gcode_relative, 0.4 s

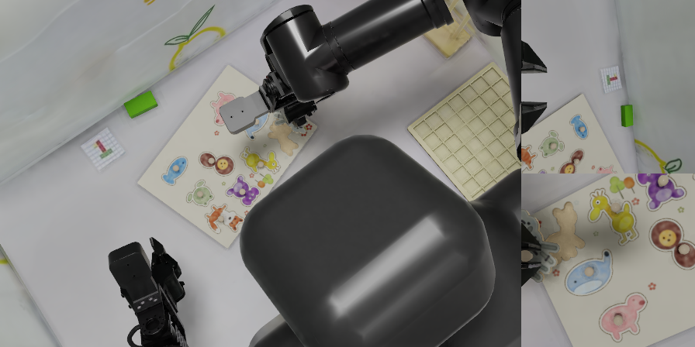R 330 -155 59, 1 1 -100, 99 -16 0, 11. L 258 197 164, 67 -15 -72, -22 -98 0, 29. Camera 115 66 1236, 13 -9 -99, -59 -81 0

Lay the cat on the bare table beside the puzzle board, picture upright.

T1 G91 G1 X10.9 Y-15.7 Z2.0 A-0.2 B0.5 C16.4 S0.0
T2 G91 G1 X5.1 Y-16.6 Z-11.4 A1.5 B6.0 C-3.0 S27.8
